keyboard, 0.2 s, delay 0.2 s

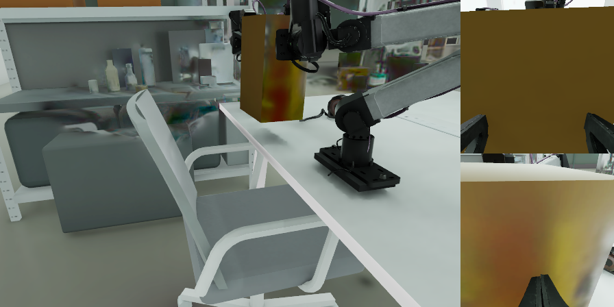R 151 31 830, -3 5 100, 100 0 3, 0. L 84 30 1008, 30 2 -95, -95 -1 -30, 72. Camera 302, -1 36 93, 100 3 0

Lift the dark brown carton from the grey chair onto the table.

R> d11 f8 w5 k1 e3 L> d10 f6 w3 q2
